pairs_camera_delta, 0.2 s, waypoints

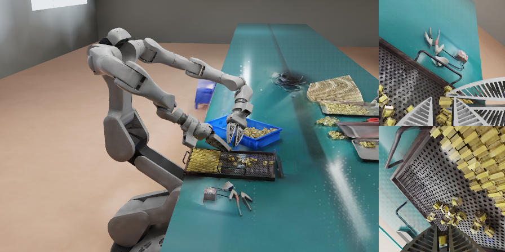R 171 105 1821, 82 54 21, -42 31 85, 11. L 201 78 1848, -25 74 -63, -83 -50 -25, 24. Camera 815, 0 -94 -34

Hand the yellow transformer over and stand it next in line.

R: rotation rx=+0.0 ry=+0.0 rz=-0.1 grip=-6 | L: position x=-4 y=+6 z=-6 rotation rx=+1.1 ry=-2.5 rz=+0.9 grip=-1
